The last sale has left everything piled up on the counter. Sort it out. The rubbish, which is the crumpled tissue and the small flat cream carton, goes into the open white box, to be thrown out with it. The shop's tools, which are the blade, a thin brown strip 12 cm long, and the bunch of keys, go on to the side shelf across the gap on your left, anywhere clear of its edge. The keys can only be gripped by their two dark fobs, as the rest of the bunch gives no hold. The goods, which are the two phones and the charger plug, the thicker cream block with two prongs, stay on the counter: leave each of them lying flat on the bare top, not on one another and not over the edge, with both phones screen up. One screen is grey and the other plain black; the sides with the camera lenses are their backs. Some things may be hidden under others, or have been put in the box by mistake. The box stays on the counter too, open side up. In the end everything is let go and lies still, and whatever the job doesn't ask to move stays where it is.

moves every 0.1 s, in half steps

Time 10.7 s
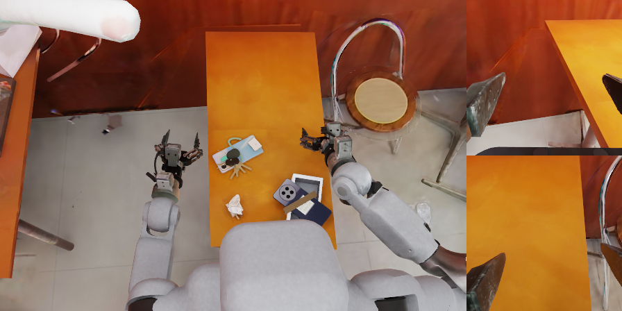C568 R560795397486558581599500517089e633760269 L456793392512524596599499488088e433787231

L517484490494512501500
L533466482489526502500
L543434474487538505500
L552424468483546507500
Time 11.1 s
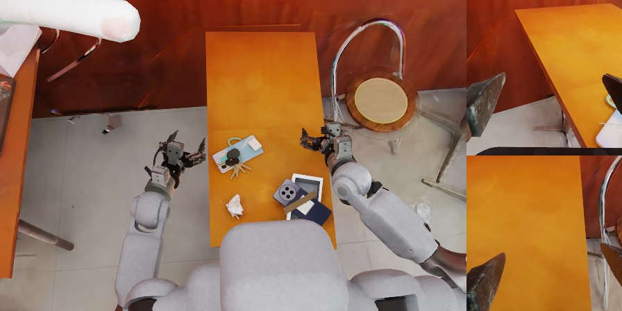C568 R560795397486558581599500517089e633760269 L464788386532535588594497467088e420782236

L555414468485548511500e333416582
L555416468485548514500e283344603
L556428464484550518500
L557432465486552520500
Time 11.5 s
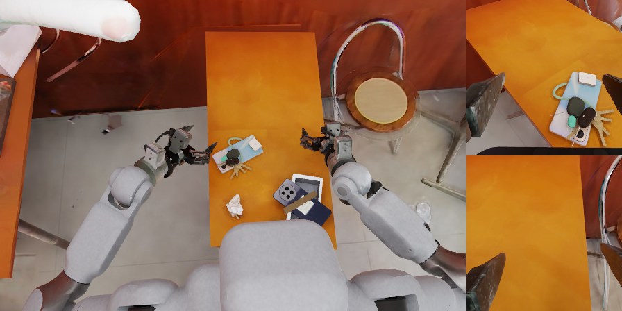C568 R560795397486558581599500517089e633760269 L477772378558549566576497435088e386755256

L556432466486552520500e410312615
L551432470488548521500e444318612
L552428468490550525500e474322612
L556422464489554526500e496318615
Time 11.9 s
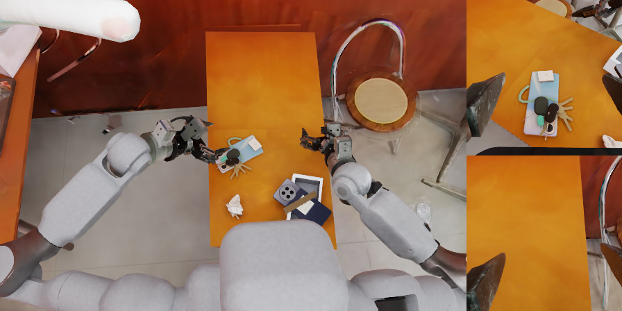C568 R560795397486558581599500517089e633760269 L489760371569560540552498415088e376724277

L556416459491560530500e518300616
L559408456491564533500e541302621
L554408460494562535500e557320612
L547412469500556534500e569346599
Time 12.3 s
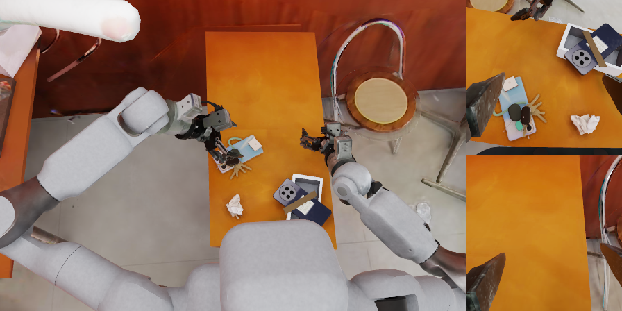C568 R560795397486558581599500517089e633760269 L501745361567574508513498401088e383697296

L530436492505534521500
L522466494501522513500
L511484498500512507500e526458516
L506492502e510472503
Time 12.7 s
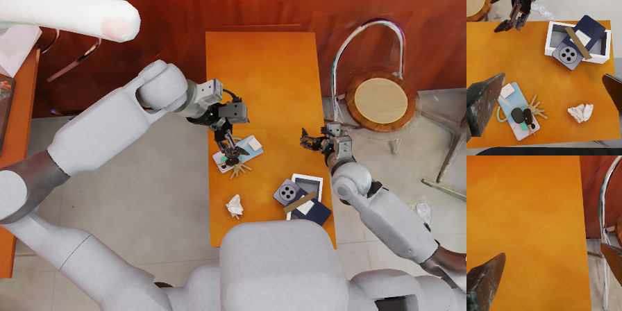C568 R560795397486558581599500517089e633760269 L506738359561579499498500400088e391684305

L497502505
hold
hold
hold
R513494475491490499500 L519520491502494501494
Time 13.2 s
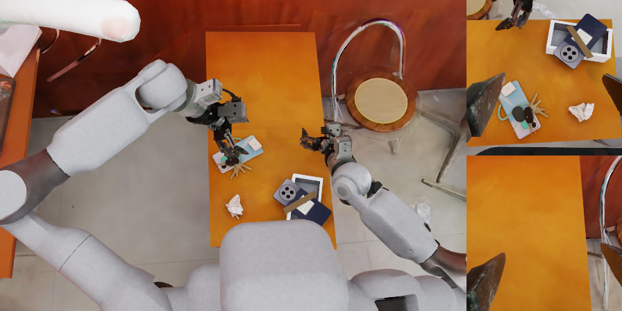C568 R560796395484559579598501519089e635756269 L506739360561579500500500400088e391682305

R526488450483478496500 L536542484500488503494
R551472426480468490500e597318478 L556572459498484506487
R560470405473460486500e595254477 L564588455499478509490e539438518
R575466402474458479500 L564598448498480513484e553450533
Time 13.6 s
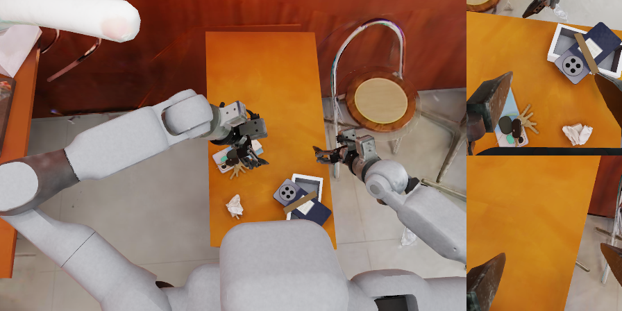C568 R567791379469572562590503543089e649722265 L518752355558581510516500401074e397677308

R575470399474458479500 L565598451499480512488
R569476404476460475500 L566596449496480509483
R568482411477464474500 L570596444494480508488e583498569
R552484434483474483500e450350501 L573592449497478508484e606490571
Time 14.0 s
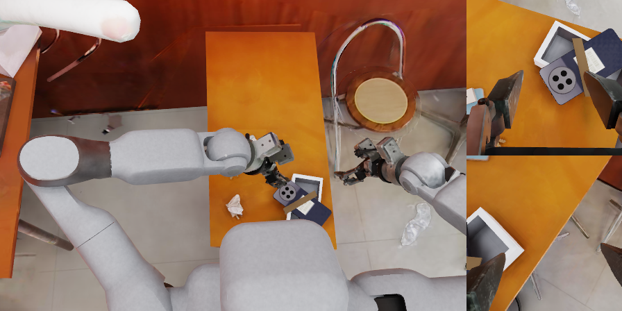C568 R578786359465585539575501566089e647678263 L533771347550584518534500406056e412676321

R543484457490482486500e452384505 L567594452497478510489
R527498473493490490500 L563588454497482508486
R510502490 L560582457495484507490
R502502497e487478511 L547562469497486505490e584534541
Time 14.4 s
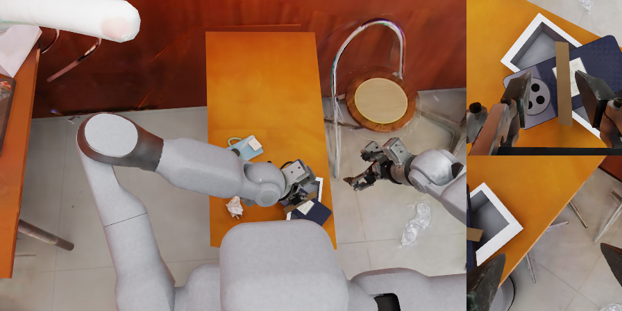C568 R582785355467588534571500571089e642665263 L546788339543587524547501412040e433680333

Re483472513 L535546478498488503494
R504502498 L516524492499494502500
L506510495
hold
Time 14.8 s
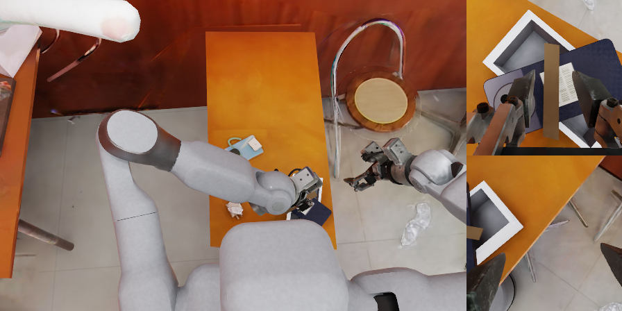C568 R582785355467588533570500571089e640663265 L549792337541588525550501414036e440683336

hold
hold
hold
hold
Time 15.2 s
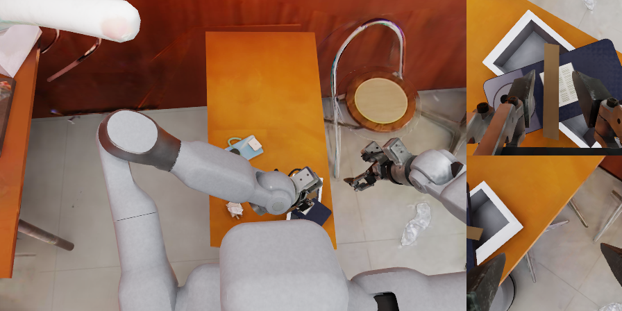C568 R582785355467588533570500571089e640662265 L549792337541588525550501414036e440684337

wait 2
L497524498
L494546498498498499500
L491552496e489562512
L494544498e487564511
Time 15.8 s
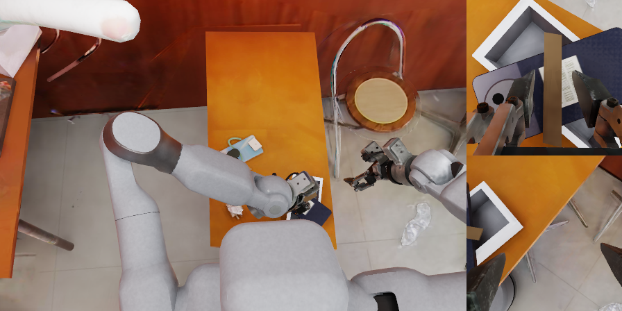C568 R582785355467588533570500571089e640662265 L548800336541588524550500414036e440690338

L498528499
L499518502
L499508504
Le494516501
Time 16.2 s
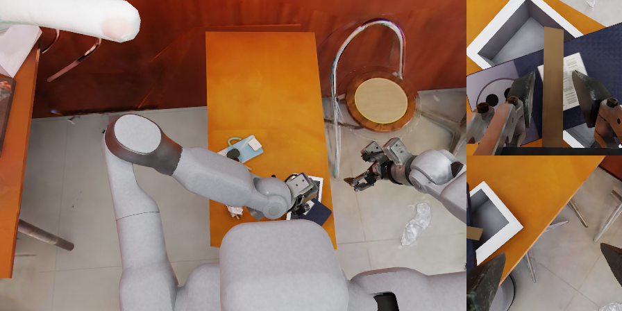C568 R582785355467588533570500571089e640662265 L548803336541588524551500414036e439695339

Le493514500
L497502500
L496502499
L496502499
L494502501
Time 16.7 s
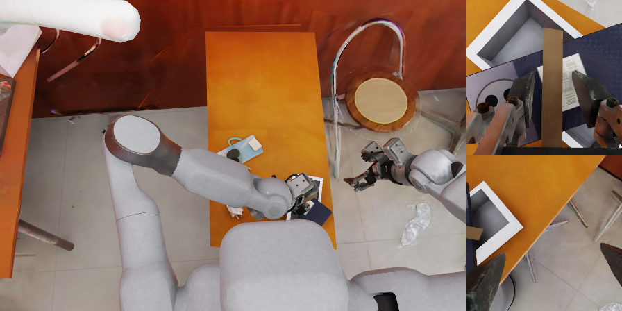C568 R582785355467588533570500571089e640662265 L548803336541588524551500414036e439697339

L497502500
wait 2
L498504499
L498504499
L498504499499500502464
L498504499499500502464
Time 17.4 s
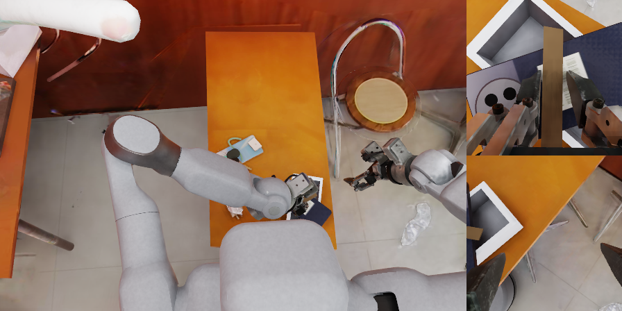C568 R582785355467588533570500571089e640662265 L548803336541588524551500414021e438697339

L499504502502500501475e497510500
L499502502502500501483e497510500
L498502499500500500483
L498502499499500502483
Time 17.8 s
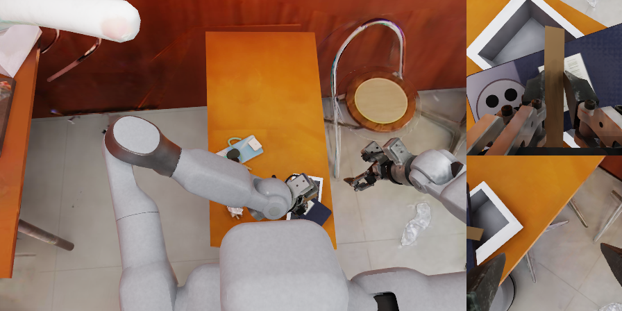C568 R582785355467588533570500571089e640662265 L548803337541588525551500414018e438698339

L498480499
L498456499
L503444502
L507446505
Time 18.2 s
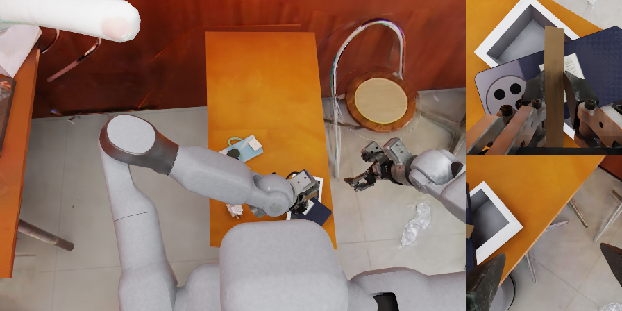C568 R582785355467588533570500571089e640662265 L547797336539589524551500414018e437694338

L505468503
L505482503
L502492501
L503494502
L503494502
L503494502
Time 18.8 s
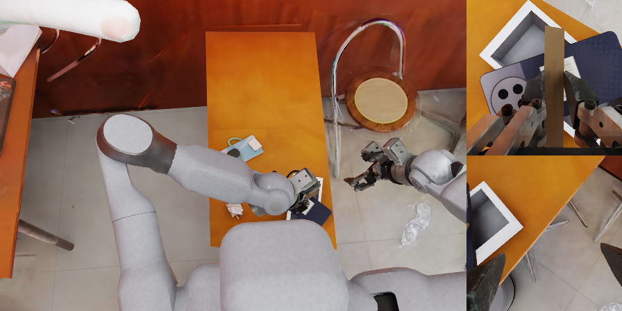C568 R582785355467588533570500571089e640662265 L548794336540589524551500414018e437692338

L503494502
L503496500
hold
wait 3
L464496509501492498490
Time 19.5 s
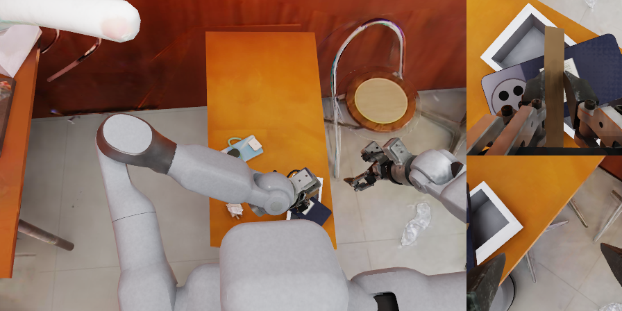C568 R582785355467588533570500571089e640662265 L547793337540588525552500415018e434692337

L428494518502482497490
L392494524502474497490
L377492520502470497490
L369492522502468497490
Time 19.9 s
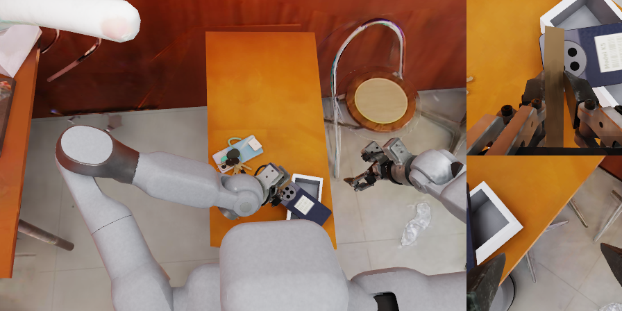C568 R582785355467588533570500571089e640662265 L525791343537586535568500427018e415691328

L371492518503468495490e375522420
L368492519504466498490e379530408
L371492511502466497490
L373490512503468495490
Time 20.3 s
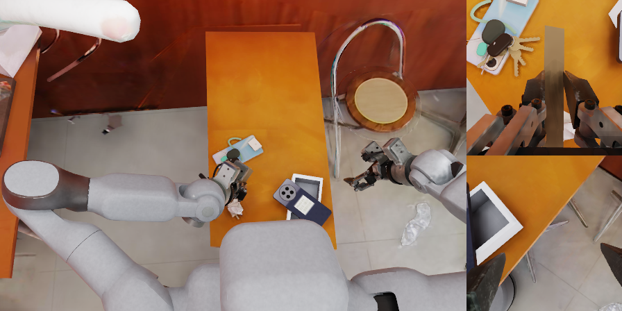C568 R582785355467588533570500571089e640662265 L498789348529584546584501446018e391695308

L370492510502468497490
L369492507504468498490
L369490507504468498490e431536352
L371492501504466498490e445542347
